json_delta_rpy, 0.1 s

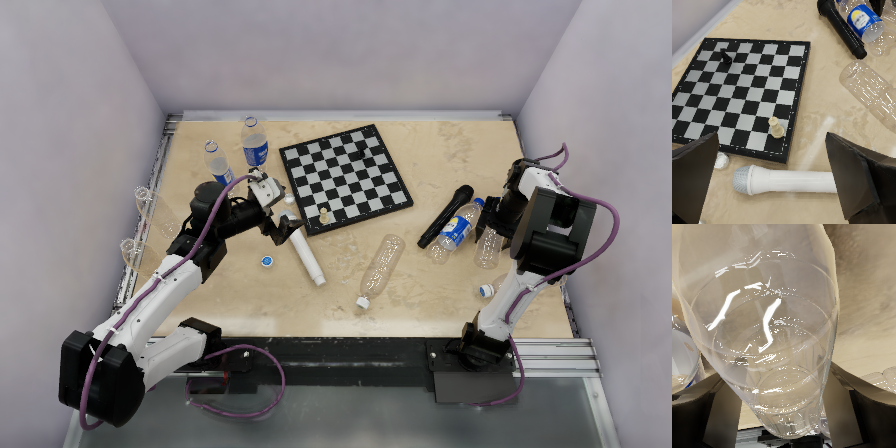R 290 -399 28, -2 1 -100, -45 -90 0, 56. L 287 109 226, 55 -80 -23, -83 -53 -15, 89. Camera -161 1 968, 47 1 -88, 0 -100 -1

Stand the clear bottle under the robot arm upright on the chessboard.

{"right": {"position": {"x": 0.0, "y": 0.0, "z": 1.3}, "rotation": {"roll": -0.1, "pitch": -0.1, "yaw": 0.0}, "grip": 0.18}, "left": {"position": {"x": 9.3, "y": -7.7, "z": -1.2}, "rotation": {"roll": 3.9, "pitch": -4.4, "yaw": -2.8}, "grip": 0.99}}
